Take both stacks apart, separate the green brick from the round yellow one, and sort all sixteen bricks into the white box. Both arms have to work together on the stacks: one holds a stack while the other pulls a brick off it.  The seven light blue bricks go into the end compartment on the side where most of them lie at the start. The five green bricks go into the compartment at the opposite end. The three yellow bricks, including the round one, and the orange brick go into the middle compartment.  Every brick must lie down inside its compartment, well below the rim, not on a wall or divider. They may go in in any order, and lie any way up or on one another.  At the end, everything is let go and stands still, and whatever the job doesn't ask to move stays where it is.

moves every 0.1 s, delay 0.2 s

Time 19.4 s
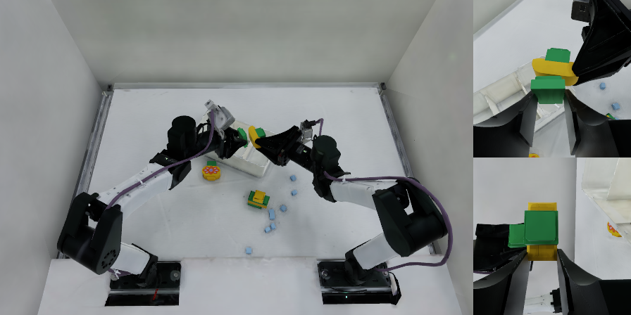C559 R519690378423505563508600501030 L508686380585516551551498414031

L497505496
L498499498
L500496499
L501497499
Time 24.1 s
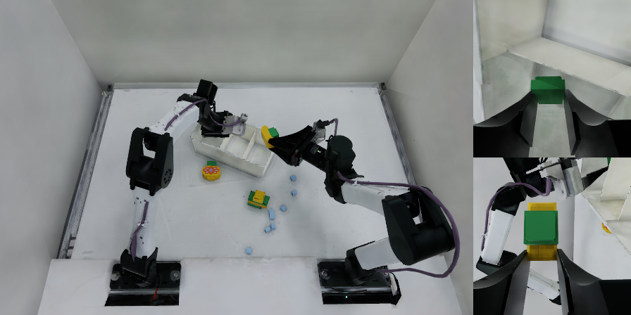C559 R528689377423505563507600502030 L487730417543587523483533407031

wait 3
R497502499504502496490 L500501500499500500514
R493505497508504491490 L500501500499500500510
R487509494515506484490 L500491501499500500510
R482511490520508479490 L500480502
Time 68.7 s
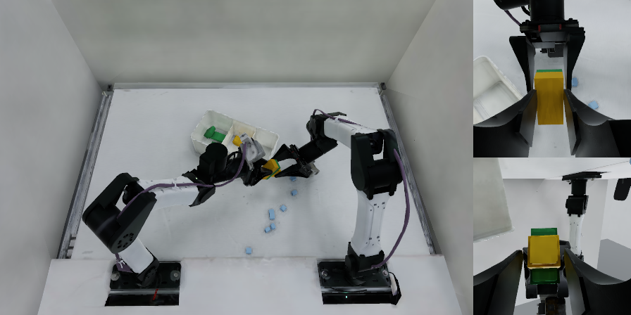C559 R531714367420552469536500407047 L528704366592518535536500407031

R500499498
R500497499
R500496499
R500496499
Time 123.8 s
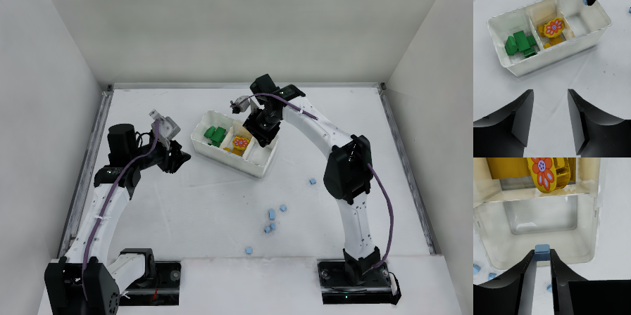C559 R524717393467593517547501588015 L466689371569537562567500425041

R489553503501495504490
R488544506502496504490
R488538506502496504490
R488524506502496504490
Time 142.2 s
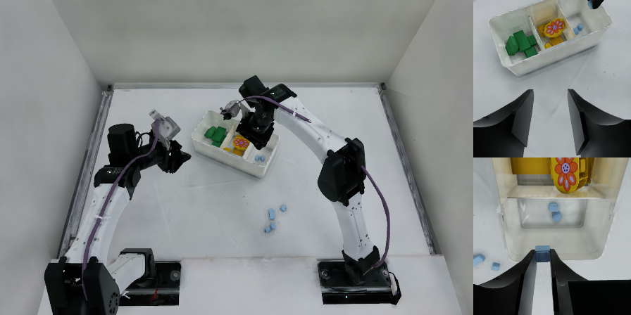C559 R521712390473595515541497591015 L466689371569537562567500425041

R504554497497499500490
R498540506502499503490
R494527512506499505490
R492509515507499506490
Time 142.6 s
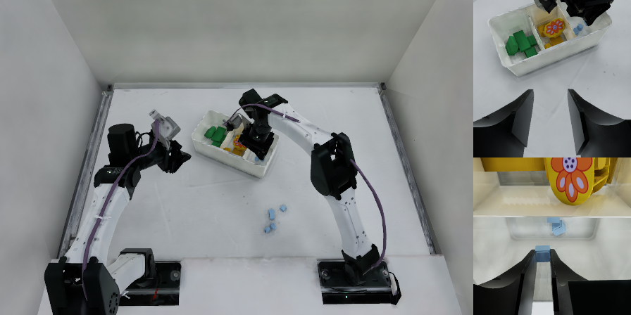C559 R525731388481598505543504590015 L466689371569537562567500425041

R493501512506499505490
R495493511504499504490
R497492508503499504490
R499492506502499503490
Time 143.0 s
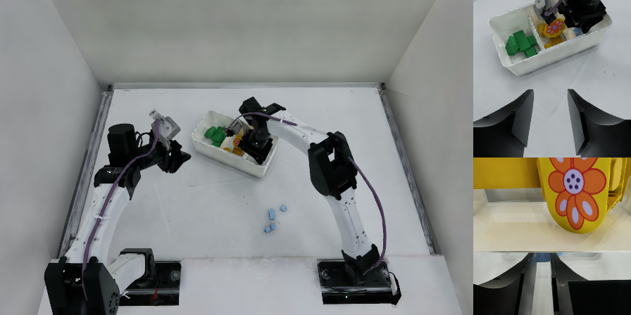C559 R524738390478597508543502590015 L466689371569537562567500425041

R498492505502499503490
R498492503502499503490
R498492503
R499493502
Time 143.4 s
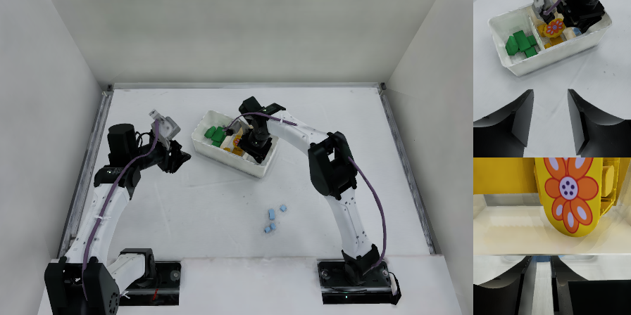C559 R523737390478597509542501591015 L466689371569537562567500425041

R500496501
hold
R501502499
R501503499
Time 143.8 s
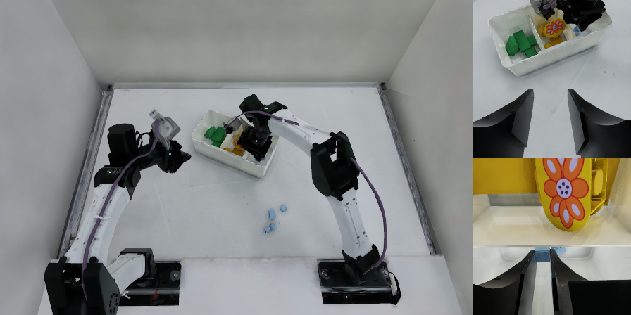C559 R523735391475596511542501591015 L466689371569537562567500425041

R500503498
R501503499
R501503499
R500502499
R500502499
R500502499
R500502499
hold
hold
R500502500499500499531
R500502500499500499531
R500501500499500499528
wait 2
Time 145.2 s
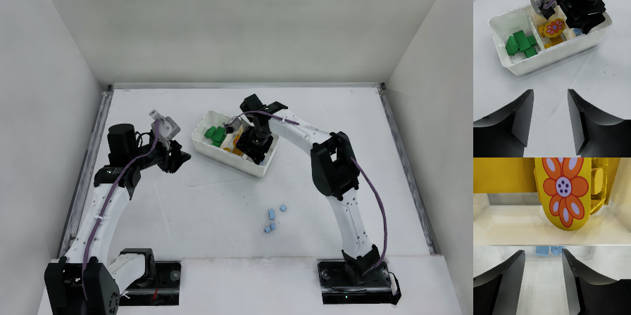C559 R523735391475596510542501591043 L466689371569537562567500425040

hold
hold
R500493501
R500485500
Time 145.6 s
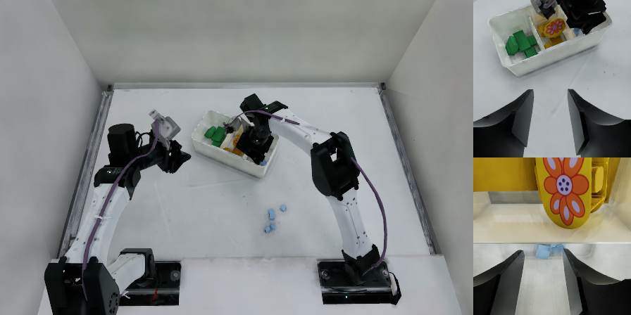C559 R523735391475596510542501591044 L466689371569537562567500425040

R500462500
R499443500
R503432490499495499500
R509432477498489496500
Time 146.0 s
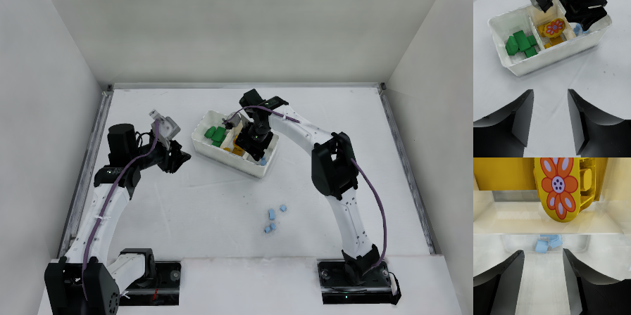C559 R522728393475596511542501591044 L466689371569537562567500425040

R523457449495475492500
R530476428495463489500
R533496416496453490500
R528496418500447495500
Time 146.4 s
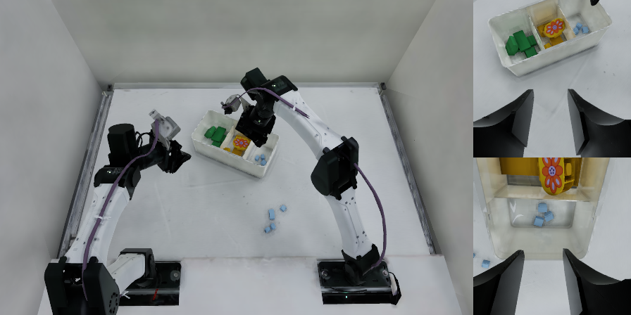C559 R526711387477597507529500596044 L466689371569537562567500425040

R521506431503444500500
R517520441504444503500
R514537445502444504500
R514546447501443504500
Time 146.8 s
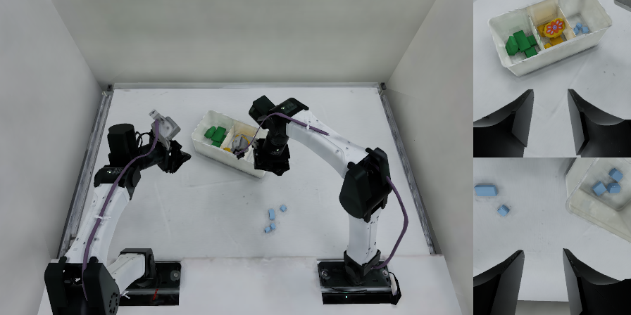C559 R536711364484599493487504599044 L466689371569537562567500425040

R508548459502452506500
R503548469502460507500
R496540485503474508500
R492533495503484507500
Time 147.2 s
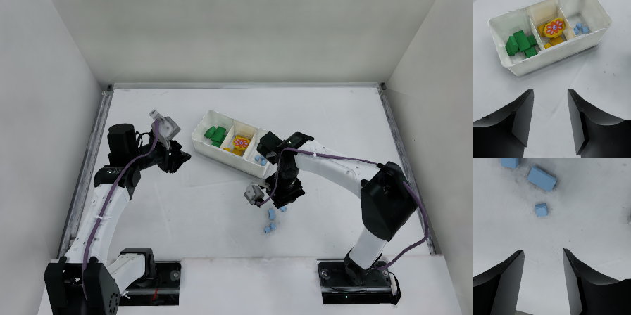C559 R544725347491598483443509581044 L466689371569537562567500425040

R491526500503491507500
R492524499502495505500
R496527495500496503500
R498528493499497501500
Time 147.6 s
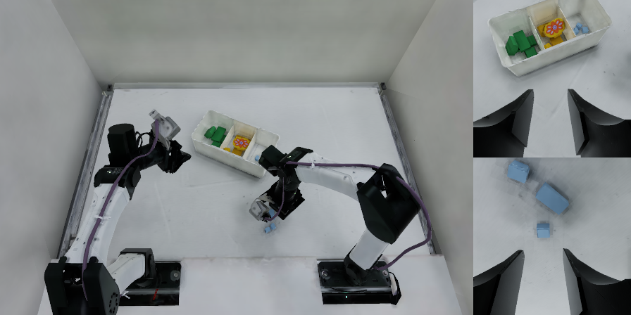C559 R543734347488598485430503572044 L466689371569537562567500425040

R499522492498497501500
R499514492498498501500
R499508492
R501507491498498500500
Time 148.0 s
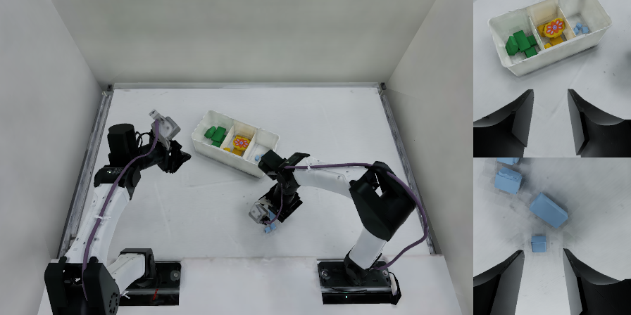C559 R542740347488598485430502571044 L466689371569537562567500425040

R502507490497498500500
R502507489497498500500
R502506490497498500500
R501504493
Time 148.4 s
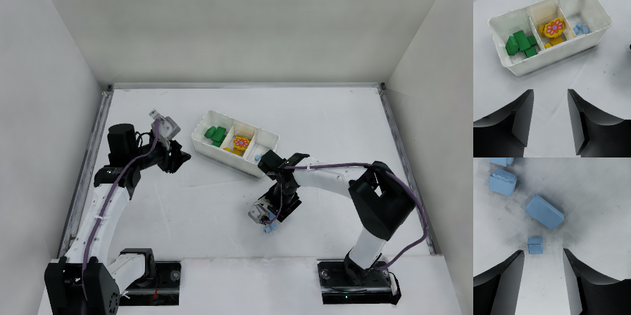C559 R542741347487598485429501571044 L466689371569537562567500425040

R500501497
hold
hold
hold
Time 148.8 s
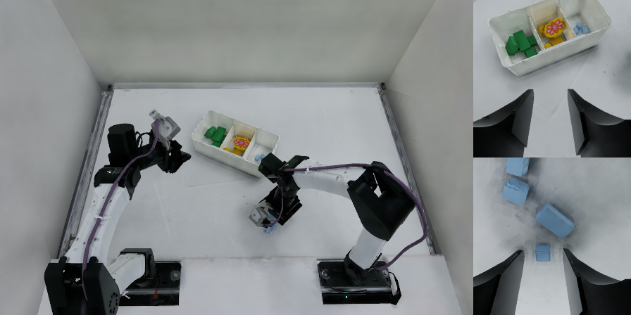C559 R542742345487598483428503570044 L466689371569537562567500425040

hold
R500500500500500499460
R500499500500500499460
R500499500501500500468
R500499501501500500487
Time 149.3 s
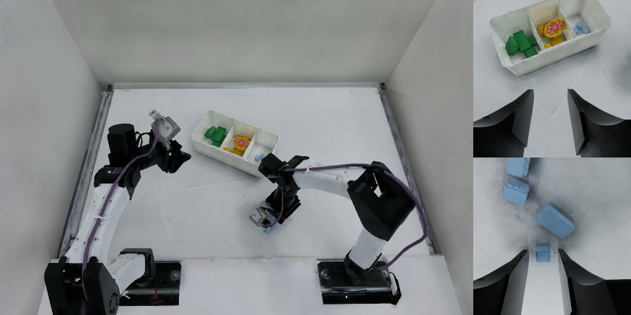C559 R542742345487598483428502570024 L466689371569537562567500425040

R500499501501500500487
R500499501501500500487
R500491501
R500482501
R498462508501506500490
R495442516501512500490
R487426534503525501490
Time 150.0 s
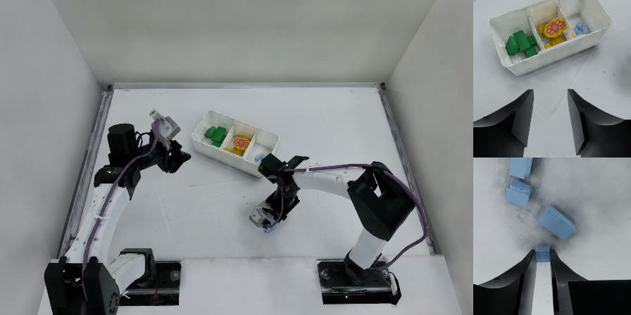C559 R542741344488598482428503569015 L466689371569537562567500425040

R487421543502536500490
R492427548500546498490
R496437549496551497490
R497456550493554496490
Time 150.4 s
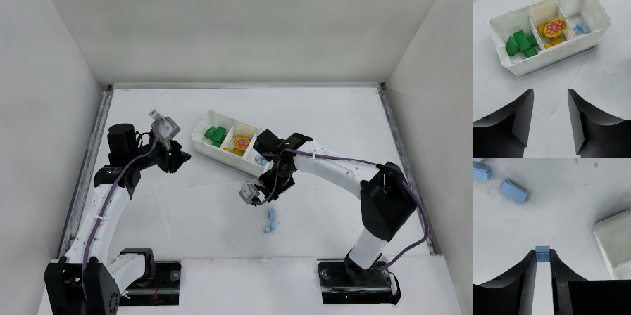C559 R534720355479597491442495581015 L466689371569537562567500425040

R496468552492555498490
R493490558493555499490
R491508562493555501490
R491527559494551501490
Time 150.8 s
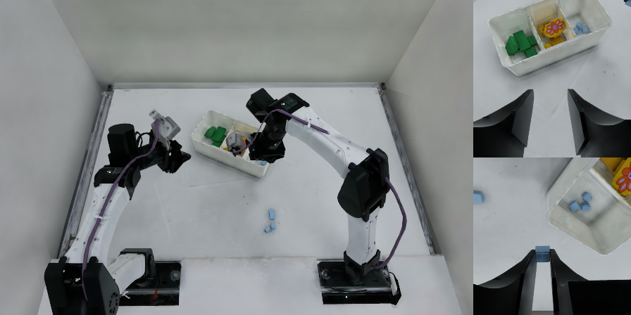C559 R528705373475597500484496599015 L466689371569537562567500425040

R492537554495546502490
R497543535497533501490
R500542522501521501490
R501542514504512502490
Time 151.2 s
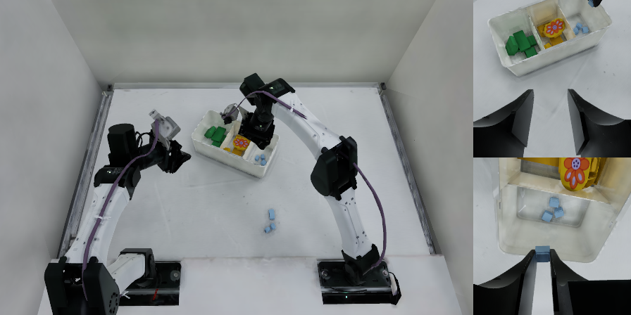C559 R523715389476597504528503596015 L466689371569537562567500425040

R502542514505508502490
R499526519509506504490
R496513523512505506490
R496500523512504506490
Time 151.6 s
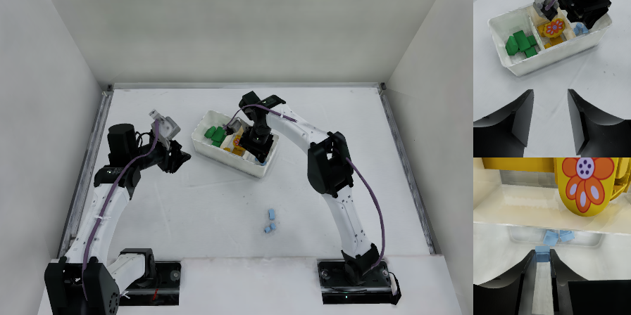C559 R525736388480598499538509592015 L466689371569537562567500425040

R498491520510504505490
R499490519508504504490
R501491516507504502490
R502491513505504502490
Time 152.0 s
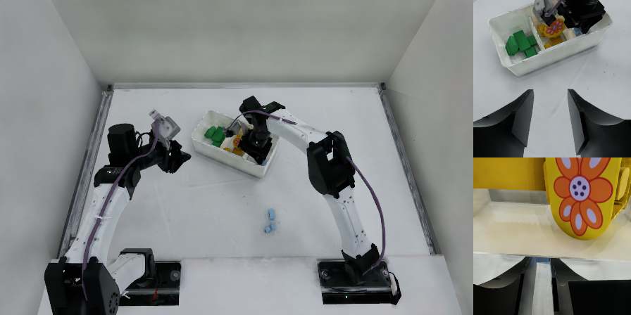C559 R523738390477597504538505592015 L466689371569537562567500425040

R503491512505504501490
R504491510504504501490
R504492508503503501490
R502492505502502501490
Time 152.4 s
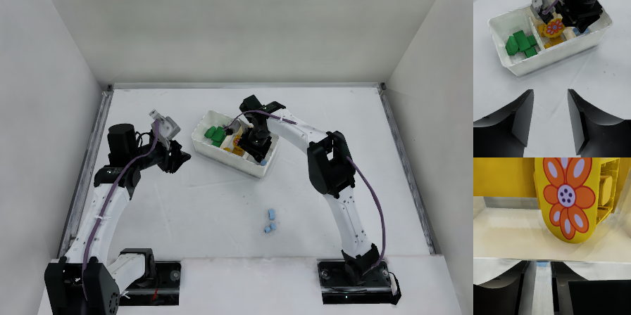C559 R523738392476597506540504592015 L466689371569537562567500425040

R500492502
R498494500
R498497499
R498499499
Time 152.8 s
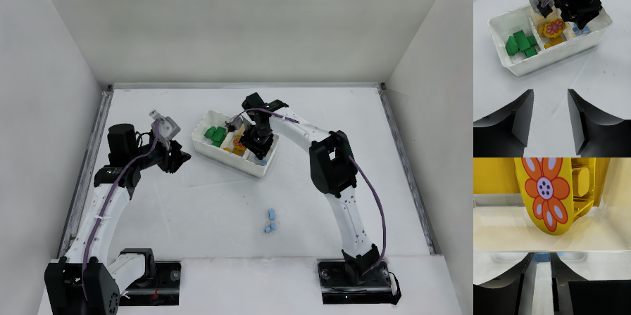C559 R524737394476597509542502591015 L466689371569537562567500425040

hold
hold
R499500499500499500531
R500500500500499500531
R500500500500499500527
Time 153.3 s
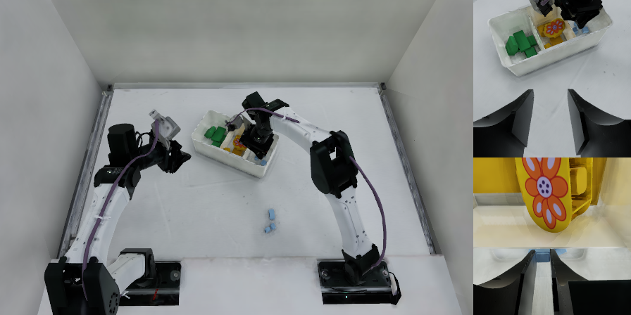C559 R524736394475596510542502591016 L466689371569537562567500425040

hold
hold
hold
hold
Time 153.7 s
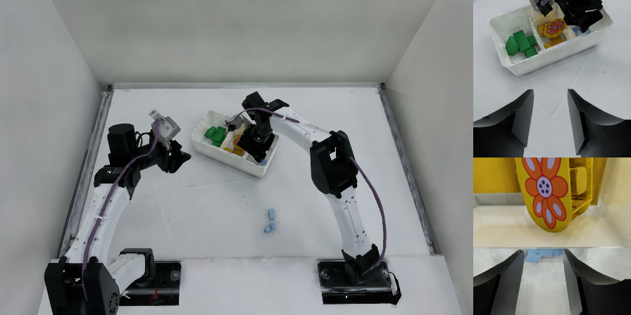C559 R524736394475596510542502591044 L466689371569537562567500425040

R500491500
R500483500
R499461500
R498442501
R500429493500503499500
R504428482497506497500
